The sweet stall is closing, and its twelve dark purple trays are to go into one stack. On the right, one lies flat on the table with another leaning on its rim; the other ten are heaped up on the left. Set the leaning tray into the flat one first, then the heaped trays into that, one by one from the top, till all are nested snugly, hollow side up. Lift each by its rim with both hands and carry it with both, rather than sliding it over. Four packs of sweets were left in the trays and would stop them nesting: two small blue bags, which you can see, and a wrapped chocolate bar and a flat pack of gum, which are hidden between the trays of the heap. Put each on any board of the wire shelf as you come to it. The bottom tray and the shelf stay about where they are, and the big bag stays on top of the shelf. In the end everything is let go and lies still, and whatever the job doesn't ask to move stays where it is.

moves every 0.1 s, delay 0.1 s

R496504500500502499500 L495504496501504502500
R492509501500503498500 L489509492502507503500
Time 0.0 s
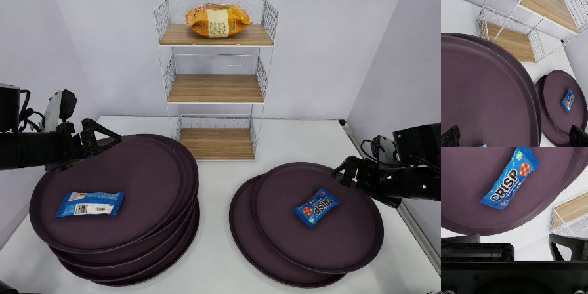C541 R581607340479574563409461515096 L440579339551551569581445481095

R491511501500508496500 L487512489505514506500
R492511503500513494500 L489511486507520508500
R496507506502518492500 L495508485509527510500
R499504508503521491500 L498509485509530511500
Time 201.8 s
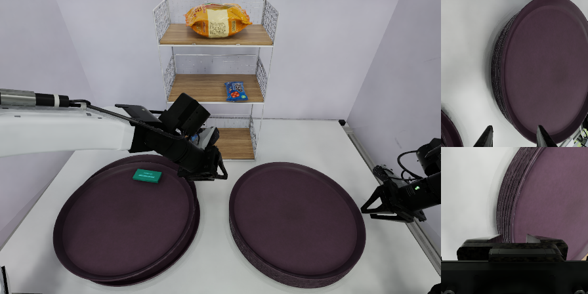C541 R595625330451586517414449510033 L499609344559579518579449466038

R502490511505499500500 L458525508499512501505
R502491511505499500500 L456524506498511501500
R502490511505499500500 L452521511499510500506
R502490511505499500500 L452520511499511499506
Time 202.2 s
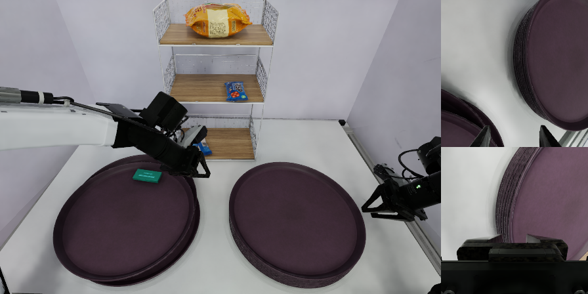C541 R595624330451586517414449510033 L488611349560578517574454451044

R502489511505499500500 L452523508498512499500
R502489510505499500500 L450526508498513499505
R502489510505499500500 L449528505497514499505
R502489510505499500500 L454528500496513499500
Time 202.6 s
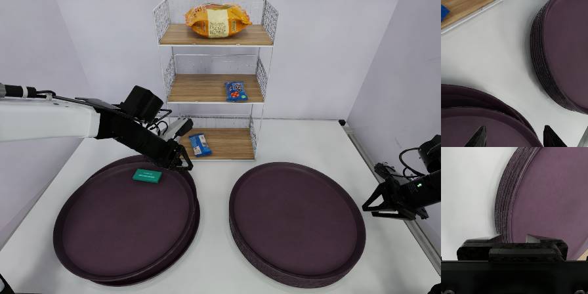C541 R595623330451586517414449510033 L476611356563576517565461435051

R502488510505499500500 L454529499496515499505
R502487511505499500500 L454531497496517498505
R502487510505499500500 L454532497496519498508
R502486510505499500500 L455533497496520498506
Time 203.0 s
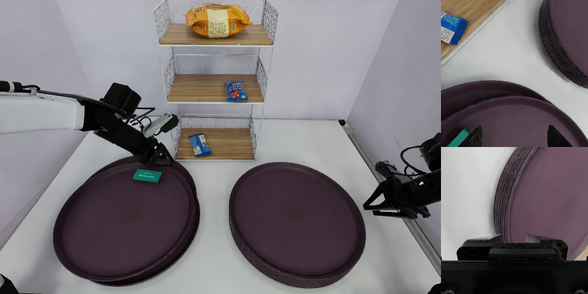C541 R595622330451586517414449509033 L463612361565575516553471420058

R502486510505499500500 L462533496496521498508
R502486510505499500500 L467528495497522496505
R502486510505499500500 L470525494497522495500
R502486509505499500500 L471525493497521495500
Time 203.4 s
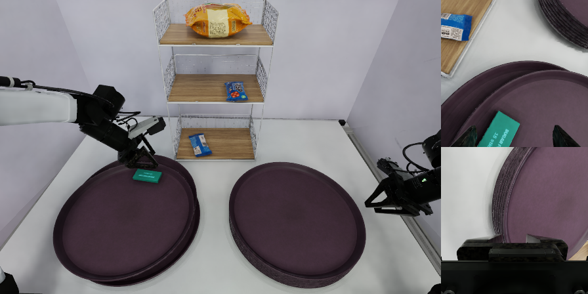C541 R595619330451586517414449509033 L452615365565575510533484407066

R502486509504499500500 L472525491496519495500
R502486509504499500500 L474525488494518495500
R502487509504499500500 L477524487493516494500
R502488509504499500500 L479524488492515494500
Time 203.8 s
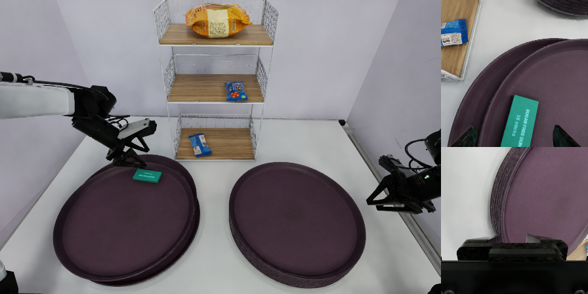C541 R595617330451586517414449509033 L445617368566575504509498400066

R502489509505499500500 L481525487492514493500
R502488509505500500500 L482526486491513493500
R502488509505500500500 L485528484489510493500
R502488510505500500500 L488529483487507494500
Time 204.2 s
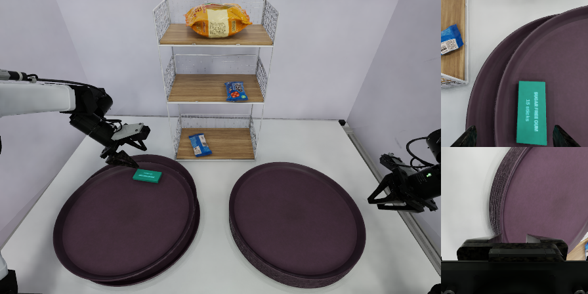C541 R595615330451586517414449509033 L441619370565576499487510401066

R502490510505499500500 L491527483485503494500
R502491510504500500500 L493526484483498494500
R502492510504500500500 L493526484482494494500
R502491510504500500500 L493526485481492494500
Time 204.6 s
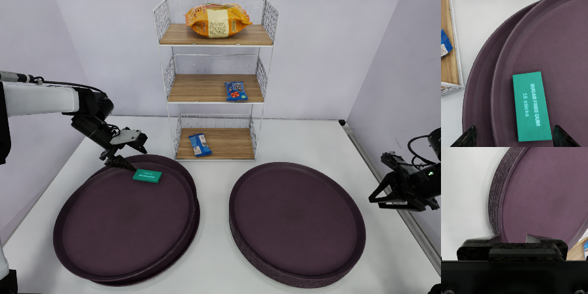C541 R595614330451586517414449509033 L440622370565576495475515404066

R502491510505500500500 L493528485480490494500
R502492510505500500500 L493529485479490495500
R502493510505500500500 L493528484479489495500
R502493510504500500500 L493527483478489495500
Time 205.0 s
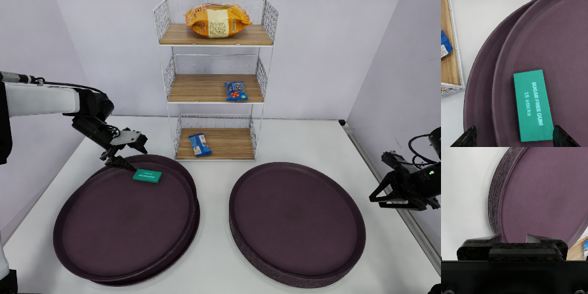C541 R595613330451586517414450509033 L439623371565576495474517405066

R502493510504500500500 L493525483478489495500
R502493510504500500500 L493525482478489495500
R502495509504500500500 L493525482478489495500
R501498506 L494523483479490495500
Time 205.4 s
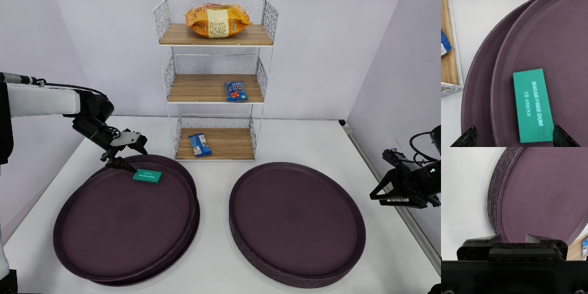C541 R596612331452586519414450508033 L439625370566575494475515404066

R500499505 L497514487483492496500
R500500503 L501503492489494497500
R499500503 L503497495495497499500
R499500503 L502497497498498500500
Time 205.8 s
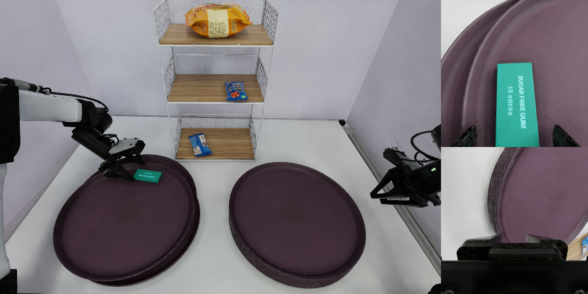C541 R596612331452586519414450508033 L437630367569571488482501402066

R499500502 L501498498
R499500502 L501497500
L501496501
L501496502
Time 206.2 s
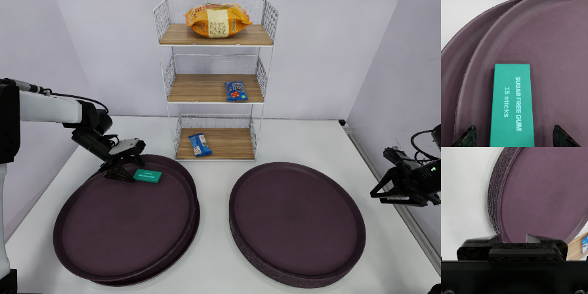C541 R596612332452585520414450507033 L438631366570571487484498401066

L501496502
L501496502
L501496502
L500496502
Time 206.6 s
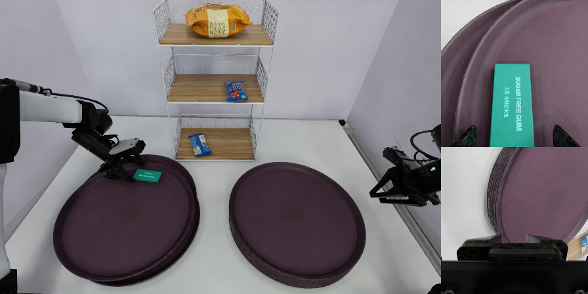C541 R596612332451585520414449507033 L438631366570571487484498401066

L500496502
L500496502
L500497502
L499498501
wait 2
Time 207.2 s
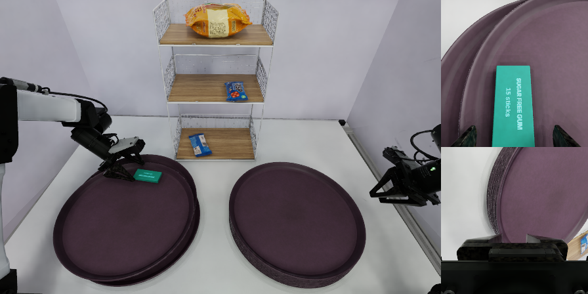C541 R596612332451585520414449507033 L438630366570571488484499401066

hold
hold
L500506501500501500491
L500510502500500500491
